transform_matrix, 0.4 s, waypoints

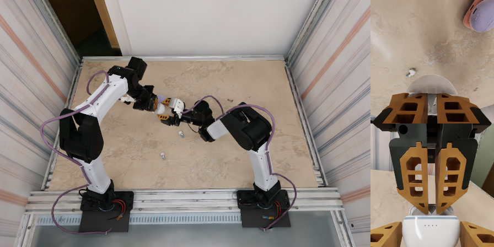R 345 96 130, 30 95 -1, 93 -29 22, 49. L 351 125 145, 9 -39 -92, 95 -24 19, 4. Camera -174 0 939, 49 0 -87, -1 -100 0
right matrix: -0.205 0.930 0.304 0.345 0.074 -0.295 0.953 0.096 0.976 0.218 -0.008 0.130; gripper: 0.049
left matrix: 0.298 0.951 0.089 0.351 0.889 -0.242 -0.389 0.125 -0.348 0.194 -0.917 0.145; gripper: 0.004

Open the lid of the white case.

right matrix: -0.184 0.938 0.295 0.344 0.088 -0.283 0.955 0.097 0.979 0.201 -0.030 0.124; gripper: 0.008
left matrix: 0.267 0.954 0.136 0.351 0.901 -0.197 -0.386 0.143 -0.342 0.226 -0.912 0.155; gripper: 0.003
